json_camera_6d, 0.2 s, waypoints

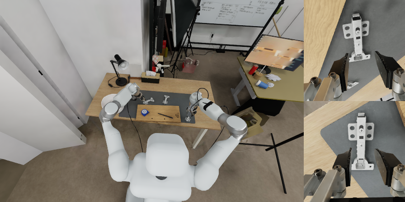R 373 141 1268, 8 50 86, -84 -43 33, 33. L -77 -22 1388, 38 28 88, -44 -78 44, 35. Camera 1162, 2 -62 -79
{"right": {"position": [0.373, 0.141, 1.268], "rotation": [-0.532, 0.751, -0.391, -0.843, -0.428, 0.325], "gripper": 0.033}, "left": {"position": [-0.077, -0.022, 1.388], "rotation": [-0.812, 0.558, 0.170, -0.444, -0.781, 0.440], "gripper": 0.035}}

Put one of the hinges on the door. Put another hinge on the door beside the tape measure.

{"right": {"position": [0.373, 0.141, 1.268], "rotation": [-0.532, 0.751, -0.390, -0.843, -0.428, 0.325], "gripper": 0.034}, "left": {"position": [-0.077, -0.022, 1.389], "rotation": [-0.812, 0.559, 0.170, -0.446, -0.780, 0.439], "gripper": 0.035}}
